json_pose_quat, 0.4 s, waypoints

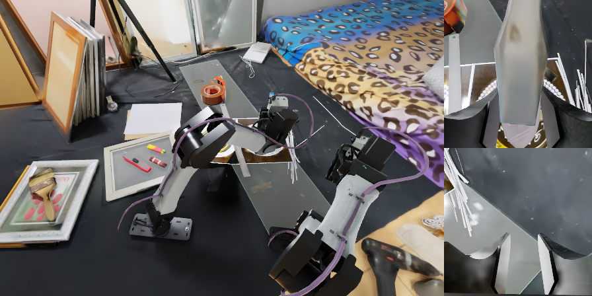R 185 -339 129, 64 -26 -72, -38 -93 0, 33. L 434 -119 130, 98 6 -19, 6 -100 -2, 45. Camera -194 10 722, 61 6 -79, 10 -100 0
{"right": {"position": [0.185, -0.339, 0.129], "rotation": [0.072, 0.910, -0.179, 0.367], "gripper": 0.033}, "left": {"position": [0.434, -0.119, 0.130], "rotation": [0.024, -0.770, -0.017, -0.637], "gripper": 0.045}}

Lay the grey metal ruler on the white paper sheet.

{"left": {"position": [0.431, -0.120, 0.129], "rotation": [0.024, -0.770, -0.017, -0.638], "gripper": 0.074}}
